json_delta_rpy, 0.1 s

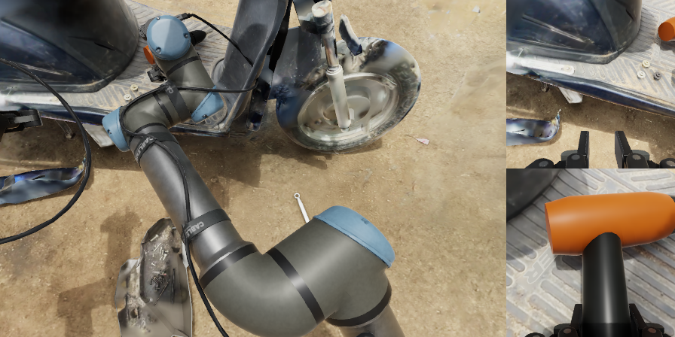R 881 144 366, 51 22 -84, 46 -89 5, 41. L 600 343 544, 60 12 -79, 20 -98 0, 25. Camera 304 -87 1008, 41 1 -91, 3 -100 0

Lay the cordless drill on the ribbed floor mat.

{"right": {"position": {"x": 2.9, "y": -1.2, "z": -1.3}, "grip": 0.00}}
